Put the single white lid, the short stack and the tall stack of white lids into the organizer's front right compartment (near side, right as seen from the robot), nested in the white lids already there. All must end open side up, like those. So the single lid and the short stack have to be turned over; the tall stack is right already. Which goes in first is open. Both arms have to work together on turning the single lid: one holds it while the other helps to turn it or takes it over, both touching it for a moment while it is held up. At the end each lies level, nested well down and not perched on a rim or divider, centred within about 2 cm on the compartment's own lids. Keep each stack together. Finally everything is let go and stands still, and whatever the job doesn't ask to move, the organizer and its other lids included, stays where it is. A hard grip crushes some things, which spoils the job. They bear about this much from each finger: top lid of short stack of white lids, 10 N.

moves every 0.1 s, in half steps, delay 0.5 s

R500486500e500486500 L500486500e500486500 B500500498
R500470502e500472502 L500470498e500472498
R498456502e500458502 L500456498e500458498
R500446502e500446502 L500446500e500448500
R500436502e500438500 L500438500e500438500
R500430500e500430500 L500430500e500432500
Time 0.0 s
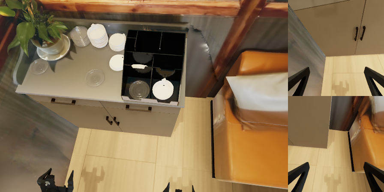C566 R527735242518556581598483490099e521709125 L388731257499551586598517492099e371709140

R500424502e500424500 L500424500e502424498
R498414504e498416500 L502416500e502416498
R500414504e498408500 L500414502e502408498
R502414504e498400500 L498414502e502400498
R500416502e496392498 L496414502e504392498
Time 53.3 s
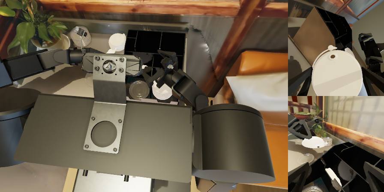C566 R493648351429501571570488570099e553673251 L453656363595527516532426440087e354605317

R445492514510484503500 L505470493488494483500
R453490511508484503500 L506470495490494485500
R461492512508486501500 L503470494492496485500e494508487
R469490514508488501500 L502472496492496487500e496508486
R473490509506490501500 L502476498493496489500
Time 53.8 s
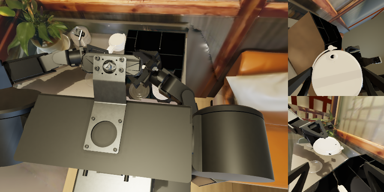C566 R477647351419492559559482579099e549674258 L455650362597512520520414453087e354607316

R475494509504492500500 L504476498497498490500
R483494506 L502482500499498494500
R483492506502494502500 L502484500497498494500
R481492506504494502500 L504480502497498492500
R479490508506492501500 L504480500497498490500
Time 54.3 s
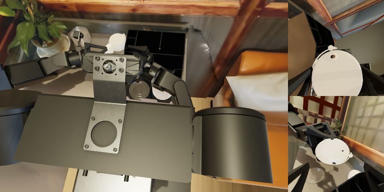C566 R468645353414486548550477583099e547675268 L456646360597502524511408463087e353609314

R479490506506492501500 L504478500495498491500
R485494506 L504484500
R488496503 L504486500
R490496501 L502488502
R492496501 L500490502
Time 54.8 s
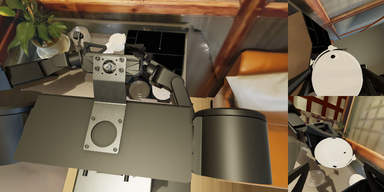C566 R465644354412484544547475585099e547674272 L457644360597498526507406467087e353609313

R492496501 L500490502
R492496501 L500490502
R494496503 L502490502
R496496500 L502492502
L500494502
L498496502
hold
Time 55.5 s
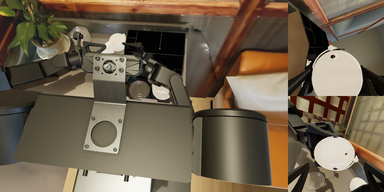C566 R464644355411483541545474585099e547674275 L457642359596495526504405469087e353609313

hold
R494496503
R489496505500500498500
R489496505
R491496505
R489498505
R489496505
R491496505
R493498507
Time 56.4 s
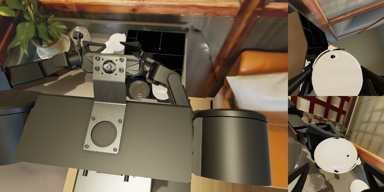C566 R462643355410483541544473586099e545674276 L457642359596495526504405468087e353609313

R493500507
R494498505e509496511
R496498504e511494511
R496500500
R502504504
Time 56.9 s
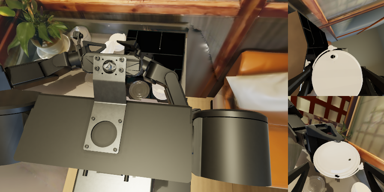C566 R459642356410483540544473586099e543674278 L457642359596495526504405468087e353609313

R500504504
R497502506
R497500506
R494500505e509494511
R494498505e509494511
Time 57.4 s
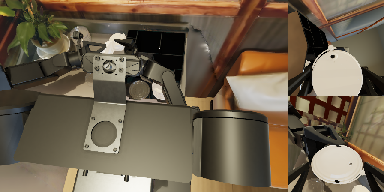C566 R457641357410483540544472586099e543674280 L457642359596495526504405468087e353609313

hold
R504502504
R504502502
R504502502
R504500502
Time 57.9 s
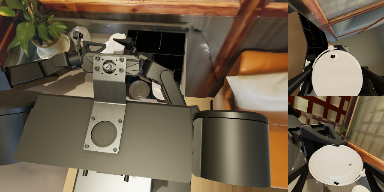C566 R455641358410483541544473585099e543673281 L457642360596495526504405468087e353609313

R504500502
R504502502
R504502502
R504502502
hold
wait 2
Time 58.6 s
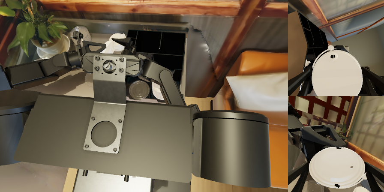C566 R455641358410483540544473586099e543673282 L457642360596495526504405468087e353609313

hold
R500498500500502498495
R500498500500502498495
R500494498500500500494
R500496498500500500494
R500496498500500500494
R500498498500500500494
R500496500500500500494
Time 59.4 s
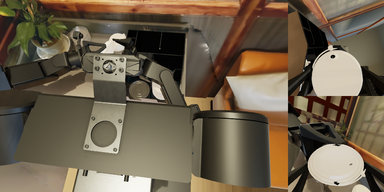C566 R455642358410484541544473586096e543673282 L457642360596495526504405468087e353609313

R500496500500500500495
R500496500500500500494
R500496500500500502507
hold
hold
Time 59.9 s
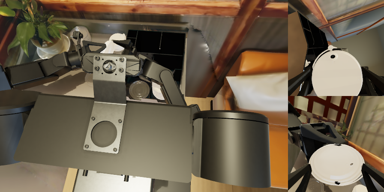C566 R455642358410484541544473586088e543673282 L457642360596495527504405468087e353609313

hold
hold
hold
L500498500500500500514
L500498500500500500514
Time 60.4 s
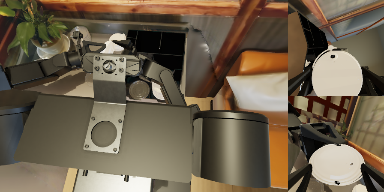C566 R455642358410485541544473586087e543673282 L457642360596495527504405468087e353609313

L502498498500500500509
hold
hold
hold
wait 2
R527504487493504495500 L477494509502502502500
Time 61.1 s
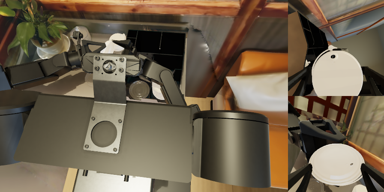C566 R455642358410484541544473586087e544673282 L457642360596495527504405468099e353609313

R553510474487506489500 L454490521503502506500
R550504478493506493500 L457496527503496506500
R548508479486510485500 L455504543510496517500
R551504474475514479500 L455510547513502527500
R558492463478514480500 L464510558517500530500
R563498467477516478500 L476518555518498534500
R559498469477516478500 L491520545516502532500e505500508
R555494466476514481500 L495516543517504530500e507506509
R557496466475514479500 L499516544517502528500
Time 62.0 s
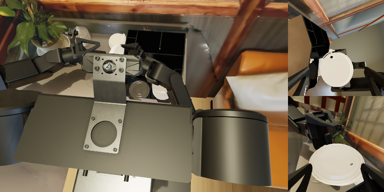C566 R464644354411500547546480587087e549673276 L451641362598500522508406466099e352605312

R557494466477514478500 L500522540513504531500
R557496466477514478500 L501516542515504528500
R555496466475516479500 L501518544515504528500
R555496466475516479500 L500526538513504531500
R553492468478512480500e545482521 L500524540513504531500
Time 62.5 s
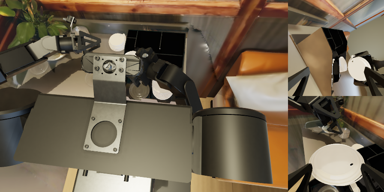C566 R478646347421531554554492584087e554673269 L447647372594527521534419452099e352603314

R555492472477514478500e571468540 L500522538513506531500
R553494470479510472500 L500524540513506531500
R543488469481508476500 L503524542513504531500
R555496466480504468500e670324652 L503526542513504531500
R552498462478502468500e624310651 L505524542513506531500e528510533
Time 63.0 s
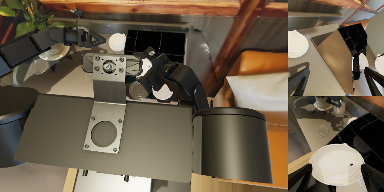C566 R492648339438560551565503576087e560670270 L447653381584550522552439440099e355602319

R548498462477502470500 L503526544514504533500e530512533
R538504466475504473500 L505522548513502529500
R533510474475506473500e501364602 L506518550515504528500
R526518485475506473500 L506526550513504529500
R515522494475508475500 L505538546511504529500
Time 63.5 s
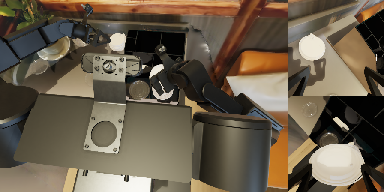C566 R506649332460583539577508563087e589646293 L446659390567570525563465430099e360602327

R500526502477508478500e453442570 L508544535506502519500
R496520517486506481500 L509538525501500508500
R500518514488506485500 L502536520501500506500
R501516510489506489500 L498532514501498506500
R499510510493504491500 L501528510
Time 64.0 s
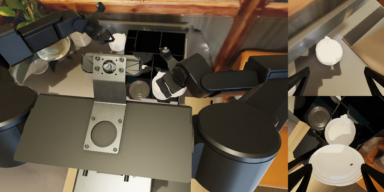C566 R515652325482597518584505554087e595613319 L447666400547582533565493425099e368604335

R499506510495504492500e481468524 L505526506
R499504506495502494500e482466522 L502528504
R499498512501500494500 L500528502
R501504506497502494500 L500526502
R498506504495502494500 L502526502
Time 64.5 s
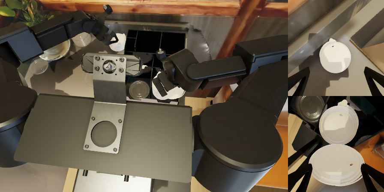C566 R515657326495600504587503549087e588606329 L449672406542584534565499424099e374606340

R501504506e488474515 L502522502
R499500506e489474513 L500518500
R501492512506500497500 L496512500
R498498504 L496512498
L498512498
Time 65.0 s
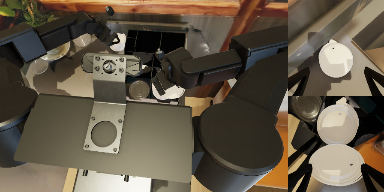C566 R515659326498600500588501547087e584602333 L451676407542584535565499424099e376608341

L498508498
hold
hold
R500498502
hold
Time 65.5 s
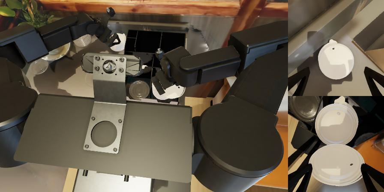C566 R515659327500600499589501546087e583599334 L451678407541584535565499424099e377609342

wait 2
R499500506 L502502502
R495502511 L502506502
R493504513 L502508502
R491502513e491478509 L502508500
R491502513e491474511 L500508502
R496496517 L502504502
R497504510 L502506502
